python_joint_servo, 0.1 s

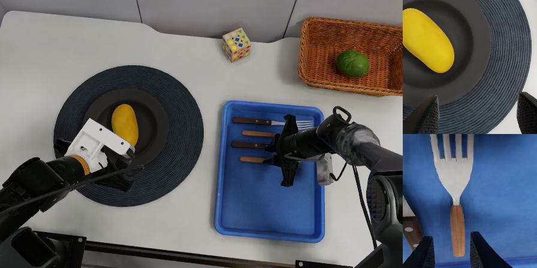R joints 7 108 -47 44 36 63, 280 -158 38, 1 43 -90, -100 0 -1, 24. L joints -37 54 -37 4 46 -12, 201 178 193, 45 -21 -87, -43 -90 0, 59. Camera 11 -20 956, 32 3 -95, 10 -99 0
right.servo_j([0.125, 1.877, -0.817, 0.765, 0.635, 1.107])
right.gripper.move(0.024)
left.servo_j([-0.642, 0.945, -0.643, 0.074, 0.800, -0.205])
left.gripper.move(0.059)

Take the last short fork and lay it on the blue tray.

right.servo_j([0.125, 1.765, -0.854, 0.645, 0.758, 1.208])
right.gripper.move(0.025)
left.gripper.move(0.060)
